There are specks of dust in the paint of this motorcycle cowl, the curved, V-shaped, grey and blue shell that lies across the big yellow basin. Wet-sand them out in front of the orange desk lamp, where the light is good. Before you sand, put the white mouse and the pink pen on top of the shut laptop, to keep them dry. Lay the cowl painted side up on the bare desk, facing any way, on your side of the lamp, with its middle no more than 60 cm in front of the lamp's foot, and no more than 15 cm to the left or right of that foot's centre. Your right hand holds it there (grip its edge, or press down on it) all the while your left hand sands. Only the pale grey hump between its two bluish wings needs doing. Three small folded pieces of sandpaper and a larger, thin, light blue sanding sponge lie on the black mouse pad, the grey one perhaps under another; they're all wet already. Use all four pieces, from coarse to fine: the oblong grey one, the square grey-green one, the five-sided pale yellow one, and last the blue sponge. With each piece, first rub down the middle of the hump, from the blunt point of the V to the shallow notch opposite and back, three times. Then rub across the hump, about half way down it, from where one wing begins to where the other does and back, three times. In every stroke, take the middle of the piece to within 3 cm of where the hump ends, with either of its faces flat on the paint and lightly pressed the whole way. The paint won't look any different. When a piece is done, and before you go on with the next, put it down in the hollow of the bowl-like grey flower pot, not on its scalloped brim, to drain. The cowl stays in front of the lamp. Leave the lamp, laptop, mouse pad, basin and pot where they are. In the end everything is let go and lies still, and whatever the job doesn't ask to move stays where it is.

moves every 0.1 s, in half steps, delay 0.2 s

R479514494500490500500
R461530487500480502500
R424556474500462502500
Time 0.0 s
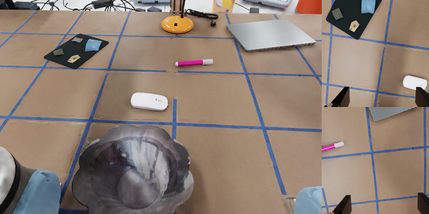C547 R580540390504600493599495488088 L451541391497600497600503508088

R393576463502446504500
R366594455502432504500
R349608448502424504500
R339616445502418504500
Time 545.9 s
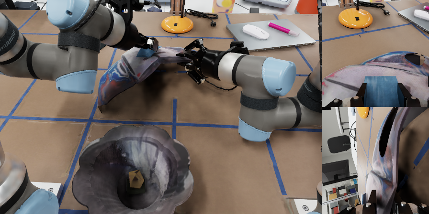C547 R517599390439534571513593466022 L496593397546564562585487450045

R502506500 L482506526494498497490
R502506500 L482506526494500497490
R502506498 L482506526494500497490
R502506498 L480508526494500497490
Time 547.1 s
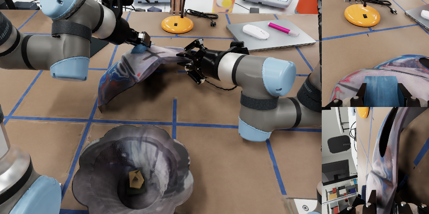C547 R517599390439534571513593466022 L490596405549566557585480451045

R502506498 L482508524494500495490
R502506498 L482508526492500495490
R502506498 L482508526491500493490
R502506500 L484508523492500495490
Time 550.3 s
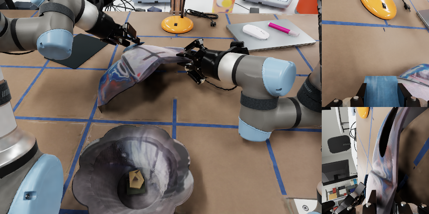C547 R517599390439534571513593466022 L481603419562568539578452461045

R502506498 L495504506
R502506498 L495504508496500496490
R502506498 L495504506
R502506498 L495504506
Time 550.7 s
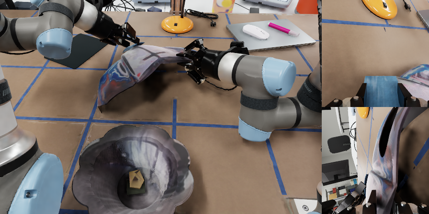C547 R517599390439534571513593466022 L480604419562568538578450462045

R502506498 L494502504
R502506500 L496500504
R502506498 L496500502
R502506498 L496500502
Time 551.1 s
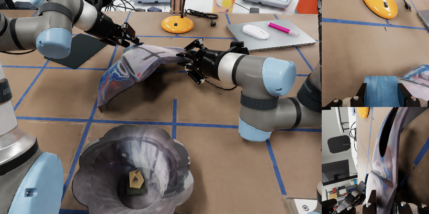C547 R517599390439534571513593466022 L480604419563568537577449462045

R502506498
R502506498
R502506498
R502506498
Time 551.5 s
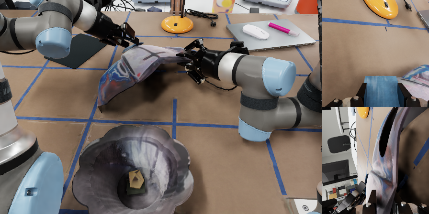C547 R517599390439534571513593466022 L480604420563568537577449463045

R502506498
R502506500
R502506500
R502506498 L504496498
R502506498 L506494496
R502506498 L509490491502500504490
R502506498 L513486485506500505490
R502506498 L516486481509500507490
R502506498 L518486476511500509490
R502506498 L514490481511500507490
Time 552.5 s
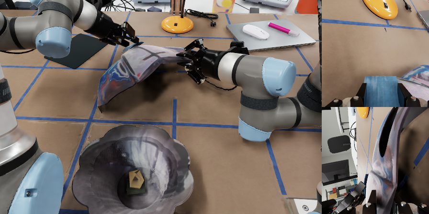C547 R517599390439534571513593466022 L480604419563568538578450462045

R502506498 L514488479511500507490
R502506500 L516488479513500509490
R502506500 L513490483511500507490
R502506498 L514490481513500509490
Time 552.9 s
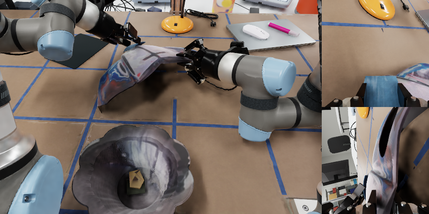C547 R517599390439534571513593466022 L482602417560568541579454460045

R502506498 L516490479513500509490
R502506498 L514492481511500507490
R502506498 L514492479511500509490
R502506498 L516492477513500509490
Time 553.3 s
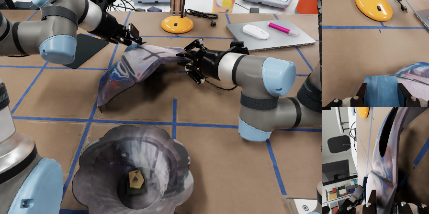C547 R517599390439534571513593466022 L483601415558568545581459458045

R502506498 L514492481511502507490
R502506500 L516492479511502509490
R502506500 L518492476511502509490
R502506498 L516494479509502507490
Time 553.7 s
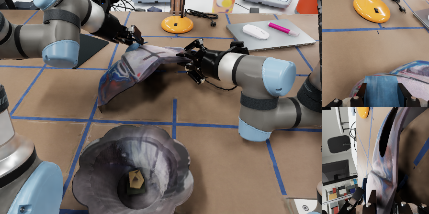C547 R517599390439534571513593466022 L484600414555568549582464456045

R502506498 L518494476509500507490
R502506498 L518494474509500507490
R502506498 L516494475508500505490
R502506498 L518494472508500505490
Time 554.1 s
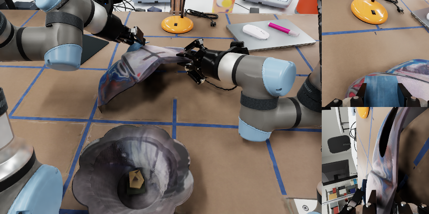C547 R517599390439534571513593466022 L486598412553567551583469454045

R502506500 L518494472508502505490
R502506500 L520494472506502505490
R502506498 L520494472507502507490
R502506498 L520494470507500507490
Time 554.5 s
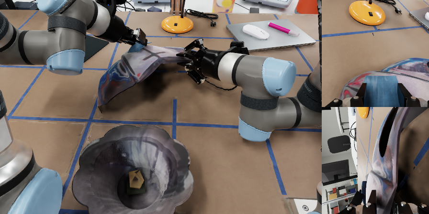C547 R517599390439534571513593466022 L487597409551566554584473453045

R502506498 L522494470506500505490
R502506498 L518496474504500506490
R502506498 L518496472504500504490
R502506498 L518496472504502504490
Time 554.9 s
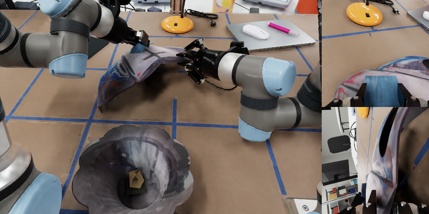C547 R517599390439534571513593466022 L489596407550566556585477452045

R502506500 L520496470506502503490
R502506498 L518496472504502504490
R502506498 L520496472504500506490
R502506498 L520494472504500506490
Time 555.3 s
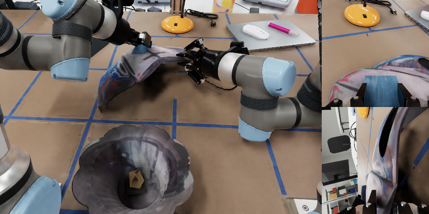C547 R517599390439534571513593466022 L491595404549565558585480451045

R502506498 L520494470504500506490
R502506498 L520496472504500504490
R502506500 L520496472504500504490
R502506498 L520496470
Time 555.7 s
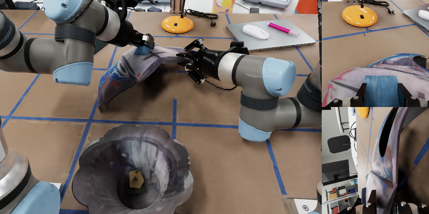C547 R517599390439534571513593466022 L493594401547565560585483451045

R502506498 L520496470504500504490
R502506498 L519496468
R502506498 L516496475
R502506498 L516496475502502502490
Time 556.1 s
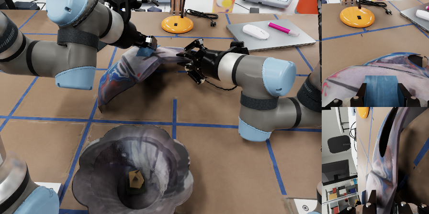C547 R517599390439534571513593466022 L495594398546564561586485451045

R502506500 L516496475504502502490
R502506500 L518496472
R502506498 L518496474504500504490
R502506498 L518496472504500504490
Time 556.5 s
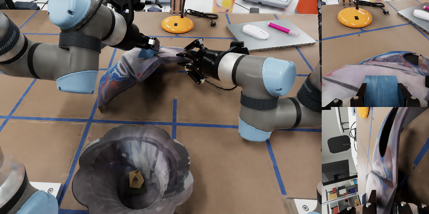C547 R517599390439534571513593466022 L497593396546564562586487450045

R502506498 L520496472506500505490
R502506498 L518496474506500505490
R502506498 L518496474509500507490
R502506498 L518496472509500507490
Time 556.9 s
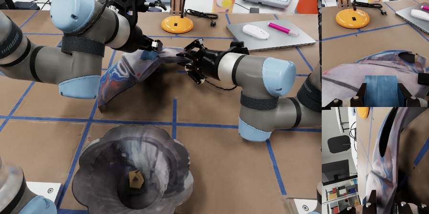C547 R517599390439534571513593466022 L499592393545563563586489450045

R502506500 L514498477506500505490
R502506498 L514500477508500505490
R502506498 L514500475509500507490
R502506498 L512502481506500505490
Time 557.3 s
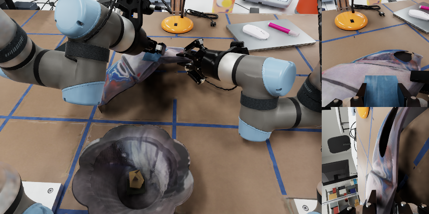C547 R517599390439534571513593466022 L501592390543562565586493450045

R502506498 L512502481506500505490
R502506498 L511502483504500506490
R502506500 L505502490
R502506500 L502502496
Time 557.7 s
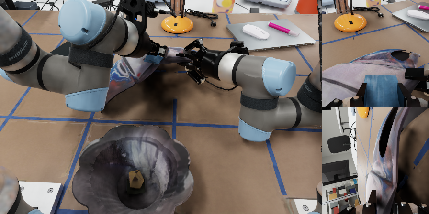C547 R517599390439534571513593466022 L503592388542561567586497449045

R502506500 L494504504498500498490
R502506498 L489504513496500496490
R502506498 L486504519494500495490
R502506498 L482504524491500493490
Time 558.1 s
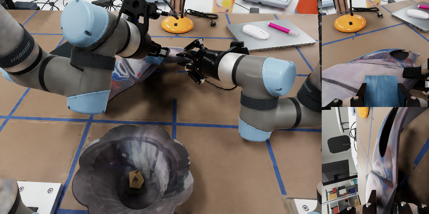C547 R517599390439534571513593466022 L503592388541561568586498449045

R502506498 L484504519492500495490
R502506498 L484504519492500495490
R502506498 L482504522492500495490
R502506498 L484504519492500495490
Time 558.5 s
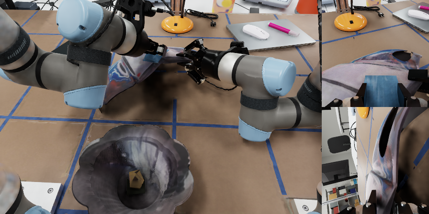C547 R517599390439534571513593466022 L501592390543561566586494449045

R502506500 L484506521492500497490
R502506500 L482506522494500497490
R502506498 L482506524494500497490
R502506498 L482506524
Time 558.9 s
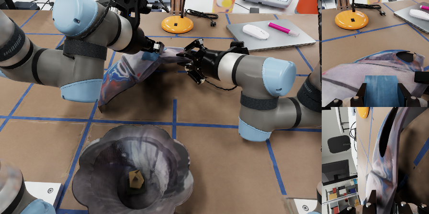C547 R517599390439534571513593466022 L499593393545563564586490449045

R502506498 L482506524
R502506498 L482508524496500496490
R502506498 L480508526
R502506498 L480508526494498497490
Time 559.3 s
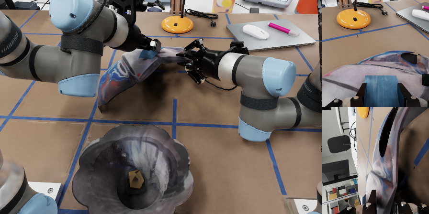C547 R517599390439534571513593466022 L498593395545563563586489449045

R502506500 L484508519
R502506500 L484508519
R502506498 L484508519496500498490
R502506498 L484508521494500497490
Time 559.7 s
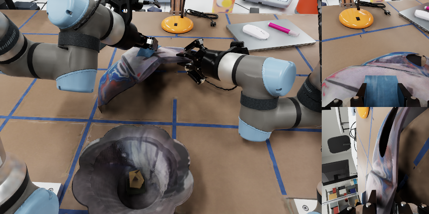C547 R517599390439534571513593466022 L496594398546564562586487450045

R502506498 L484508521494500497490
R502506498 L484508523494500497490
R502506498 L482510524494500497490
R502506500 L482510524494500497490
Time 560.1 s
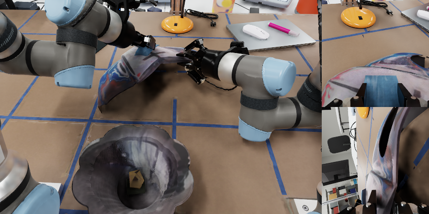C547 R517599390439534571513593466022 L494594401547564560585485450045

R502506498 L484510521494500497490
R502506498 L484510521494500497490
R502506498 L482510522494500497490
R502506498 L482510524494500497490
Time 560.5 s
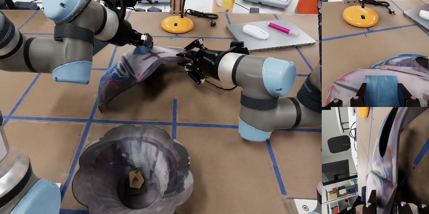C547 R517599390439534571513593466022 L492595403548565559585482451045

R502506498 L484508519494498497490
R502506498 L484510519494498497490
R502506500 L484510521494498495490
R502506498 L484510521492500495490
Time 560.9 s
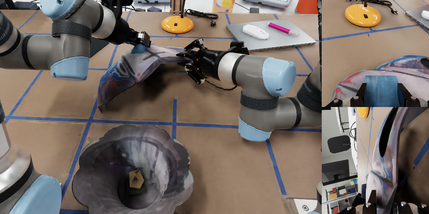C547 R517599390439534571513593466022 L490596406549566557585480451045

R502506498 L484510521492500495490
R502506498 L484512523489500493490
R502506498 L486510519492500495490
R502506498 L484510519489500493490
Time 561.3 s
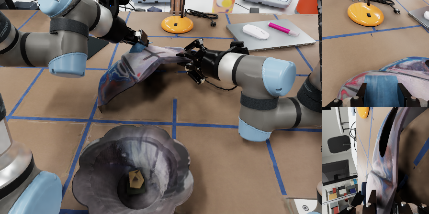C547 R517599390439534571513593466022 L488597409550566556584476452045

R502506498 L484512521487500493490
R502506498 L487510517489500493490
R502506500 L485512517487500493490
R502506500 L486512519487500491490
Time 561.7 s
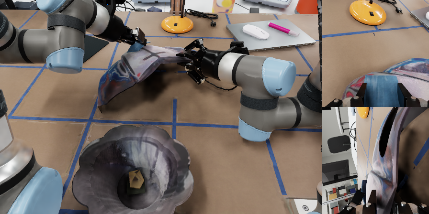C547 R517599390439534571513593466022 L486598411552567553584472453045

R502506498 L487510515489498493490
R502506498 L487512515487498491490
R502506498 L487512515487498491490
R502506498 L489510513489500493490
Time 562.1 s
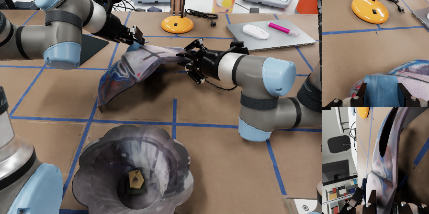C547 R517599390439534571513593466022 L485599413554568550583467454045

R502506498 L489510513489500491490
R502506498 L489510513489500493490
R502506498 L491512513487500493490
R502506500 L493510511490500495490
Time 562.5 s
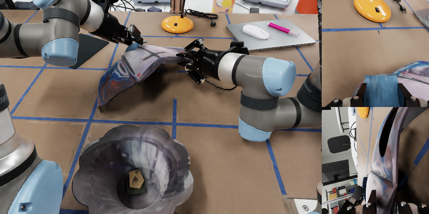C547 R517599390439534571513593466022 L483600415557568547582462456045

R502506500 L493510511492500495490
R502506498 L493510509492500495490
R502506498 L493508509492500495490
R502506498 L493508509492500495490
